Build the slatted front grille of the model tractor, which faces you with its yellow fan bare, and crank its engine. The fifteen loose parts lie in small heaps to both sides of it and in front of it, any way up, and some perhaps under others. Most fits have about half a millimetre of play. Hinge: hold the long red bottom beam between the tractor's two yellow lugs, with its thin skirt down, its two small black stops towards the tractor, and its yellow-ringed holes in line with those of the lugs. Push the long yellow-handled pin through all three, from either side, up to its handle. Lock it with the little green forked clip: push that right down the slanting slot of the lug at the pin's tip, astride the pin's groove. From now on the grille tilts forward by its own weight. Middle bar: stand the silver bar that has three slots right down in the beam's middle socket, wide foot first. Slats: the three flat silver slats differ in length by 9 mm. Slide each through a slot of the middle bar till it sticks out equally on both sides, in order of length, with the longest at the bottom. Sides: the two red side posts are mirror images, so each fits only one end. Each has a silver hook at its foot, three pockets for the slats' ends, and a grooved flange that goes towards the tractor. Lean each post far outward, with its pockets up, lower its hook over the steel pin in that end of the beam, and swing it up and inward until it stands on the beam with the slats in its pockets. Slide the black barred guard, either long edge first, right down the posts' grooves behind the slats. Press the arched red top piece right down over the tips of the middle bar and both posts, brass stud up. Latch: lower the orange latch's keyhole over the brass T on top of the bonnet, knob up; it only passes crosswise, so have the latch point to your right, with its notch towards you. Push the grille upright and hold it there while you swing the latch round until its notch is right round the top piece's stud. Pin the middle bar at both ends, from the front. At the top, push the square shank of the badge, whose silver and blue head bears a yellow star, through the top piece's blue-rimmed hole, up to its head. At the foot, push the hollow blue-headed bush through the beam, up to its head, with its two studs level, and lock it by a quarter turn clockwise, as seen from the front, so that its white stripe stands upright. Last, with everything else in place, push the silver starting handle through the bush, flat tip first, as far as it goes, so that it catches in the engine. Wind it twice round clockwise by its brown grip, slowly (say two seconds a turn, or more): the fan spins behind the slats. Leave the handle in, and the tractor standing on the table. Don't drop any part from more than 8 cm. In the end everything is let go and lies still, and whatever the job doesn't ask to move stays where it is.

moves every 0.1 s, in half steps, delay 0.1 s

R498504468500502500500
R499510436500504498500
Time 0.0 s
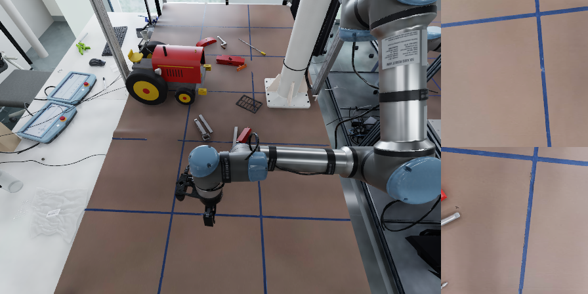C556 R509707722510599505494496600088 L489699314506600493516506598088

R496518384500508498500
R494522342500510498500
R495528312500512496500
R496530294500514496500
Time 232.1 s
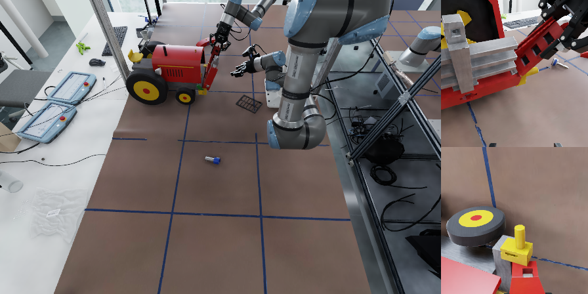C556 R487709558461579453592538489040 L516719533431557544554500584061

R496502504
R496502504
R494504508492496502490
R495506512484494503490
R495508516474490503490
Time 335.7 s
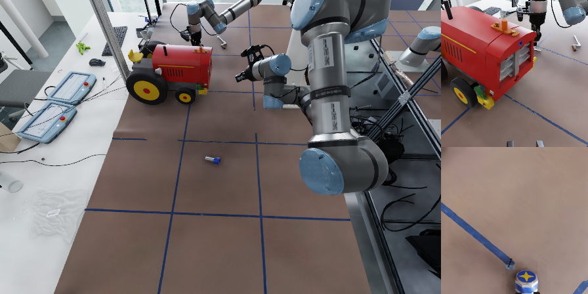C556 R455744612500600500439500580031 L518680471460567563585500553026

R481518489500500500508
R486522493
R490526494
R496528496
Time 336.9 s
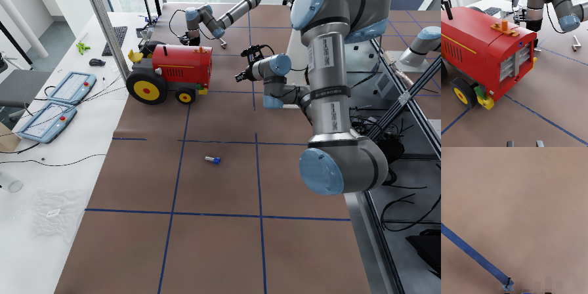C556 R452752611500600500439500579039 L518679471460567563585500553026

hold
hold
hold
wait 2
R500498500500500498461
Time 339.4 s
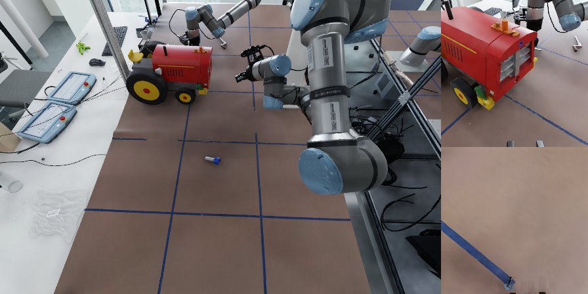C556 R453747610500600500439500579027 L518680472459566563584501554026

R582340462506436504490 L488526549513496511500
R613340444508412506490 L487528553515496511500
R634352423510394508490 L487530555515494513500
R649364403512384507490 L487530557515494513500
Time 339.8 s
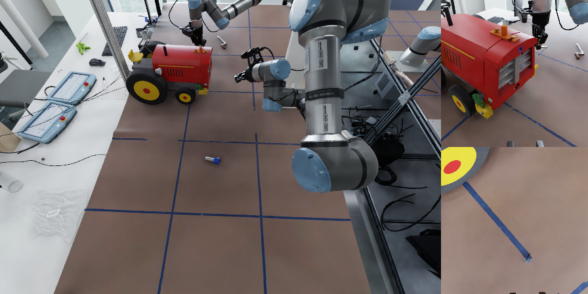C556 R463728605498600502419497559027 L516684477455560566583501555026

R653378384512378507490 L487530557515494513500
R652386370514376507490 L487530557515494511500
R645398357514376507490 L487530557515492511500
R639404345514376507490 L487530557517492511500
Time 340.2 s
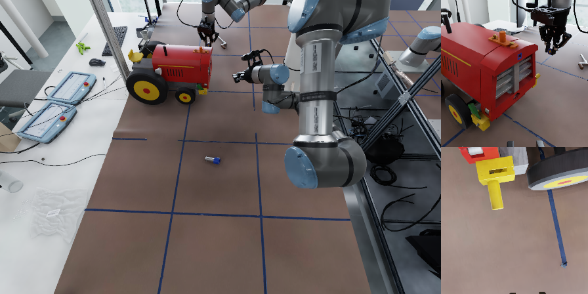C556 R481714591493600505401493512027 L515688484450554568582502558026

R628412332516374507490 L487530557517492511500
R620420324516374507490 L487530557517492511500
R605428317516374507490 L487530557514492509500
R593434313518374509490 L487530557514490509500
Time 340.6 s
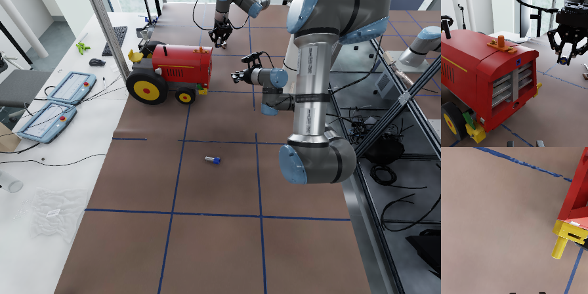C556 R496704570487599506409491460027 L513691490446547570579502561026

R573438310518376509490 L487530557514490509500
R555442311518376509490 L487530557514490509500
R531446314520376509490 L487530557516490509500
R511452317522376509490 L487530555516490509500
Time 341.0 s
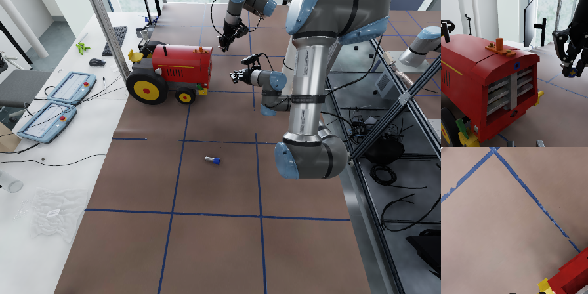C556 R504696548480598505442492419027 L511695497441541570577502564026

R498460344520392509490 L488526549514492507500
R492468368516408507490 L490520541512492505500
R482478411512438505490 L493514528508494504500
R473486445506460504490 L497508518504496502500
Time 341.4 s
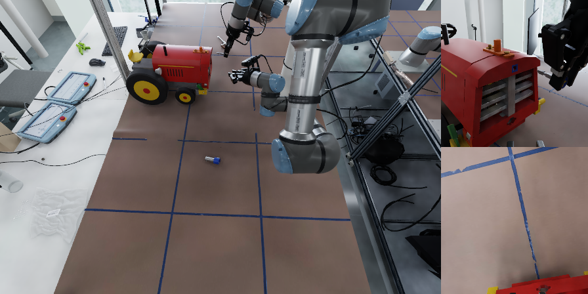C556 R504692530475597503482498402027 L510698502438535570575500567026

R471492471504478502490 L498504510
R469496485502490502490 L500500506
R470496495 L500500504
R476498497
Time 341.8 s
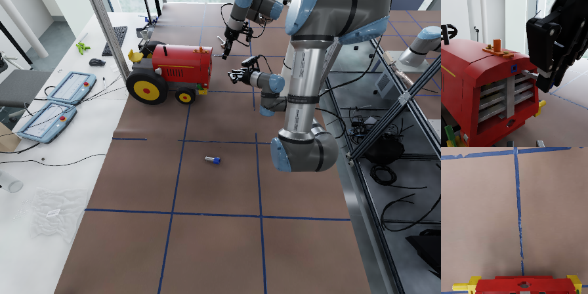C556 R500691526474596502490500400027 L510699503437534569574500567026

R482498499
R488498499
R492498500
R496498500
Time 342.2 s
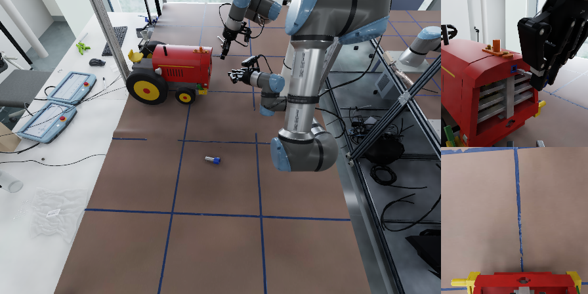C556 R499691526474596502491500400027 L510699504437534569574500567026

hold
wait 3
R500500500500500498490
R500500498
R492500500
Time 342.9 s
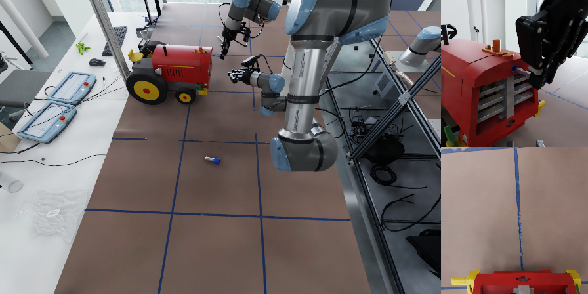C556 R498691526474596502491500400027 L510699504437534569574500567026

R484502501
R480502503
R474500501
R472500501
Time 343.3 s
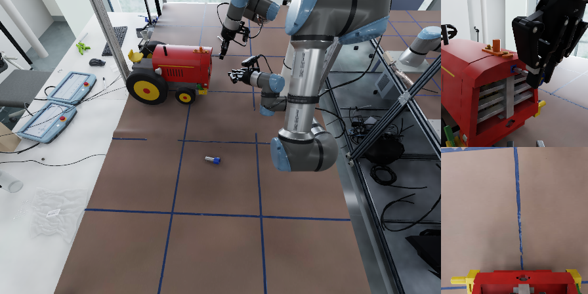C556 R496691526474597502491500400027 L510699504437534569574500567026

R472500501
R472500503
R474500503
R476500503
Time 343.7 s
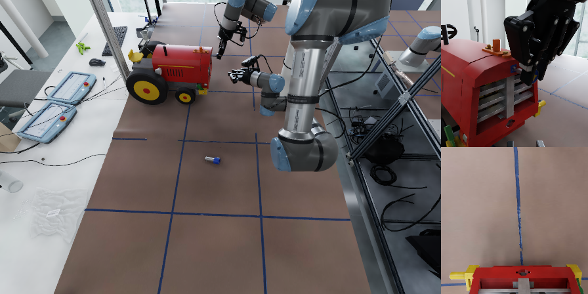C556 R493691527474597502491500400027 L510699504437534569574500567026

R478500503
R480500501
R482500501
R482500501
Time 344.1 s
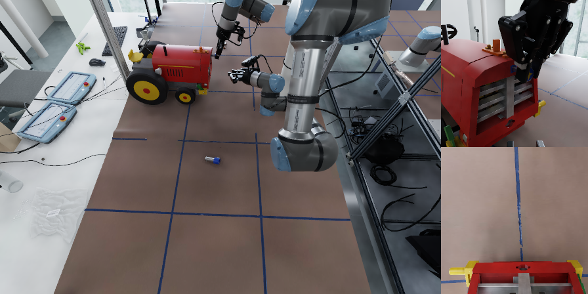C556 R491691527475597502491500400027 L510699504437534569574500567026

R484500501
R484500503
R488500503
R490500502
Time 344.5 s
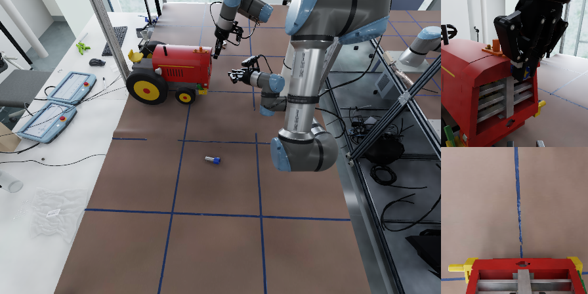C556 R489691527474597502491500400027 L510699504437534569574500567026

R490500500
R492500500
R492500500
R492500500
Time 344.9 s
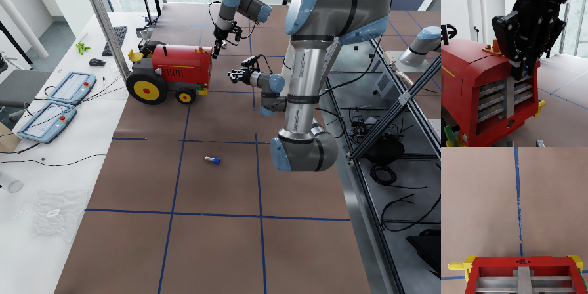C556 R488691527474597502491500400027 L510699504437534569574500567026

R492500500
R490500500
R490500500
R490500500
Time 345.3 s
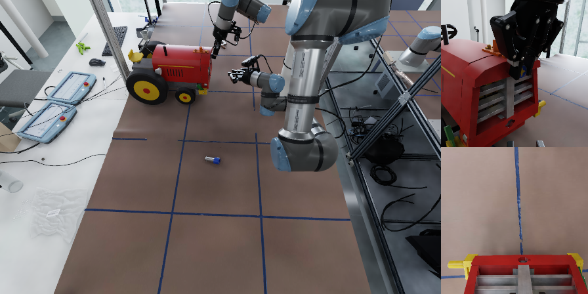C556 R487691527474597502491500400027 L510699504437534569574500567026

R492500500
R492500500
R492500502
R494500502
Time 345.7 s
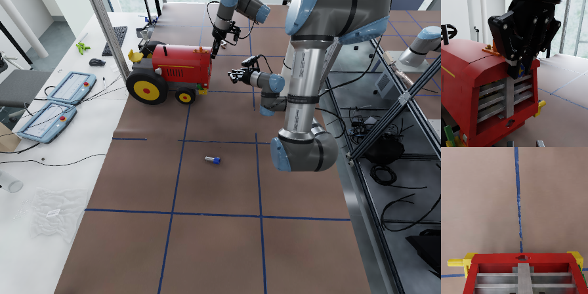C556 R486691527475597502491500400027 L510699504437534569574500567026

R496500502
R496500502
R496500502
R496500502
R496500502
R496500502
R496500502
R494500502
R494500502
R494498502
R494498502
R494498502
R494498502
R494498502
R494498502
R494498502
R494498502
R494500502
R494500502
R494500502500502500514
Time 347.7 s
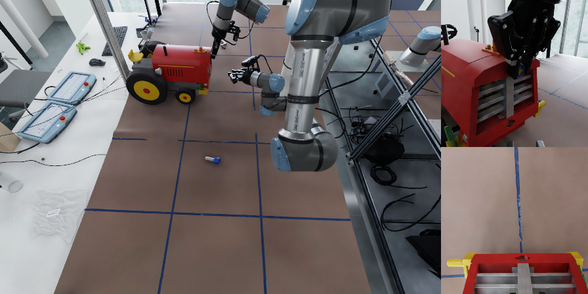C556 R486691527475597502491500400027 L510699504437534569574500567026

R494498502500502500511
R494498502500502500511
R494498502500502500511
R494500502500500502510
